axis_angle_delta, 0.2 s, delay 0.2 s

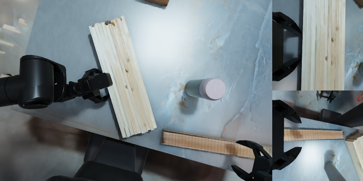R 191 -465 81, -3 34 -94, 99 11 1, 94. L 316 140 -2, 19 -29 -94, -84 -54 0, 94. Camera 349 9 688, -3 -2 -100, 27 -96 2

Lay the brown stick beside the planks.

right position: -0.3 1.4 -4.6; rotation: -0.31 0.90 -0.29 0.3; gripper: 9.4
left position: 0.0 0.0 0.0
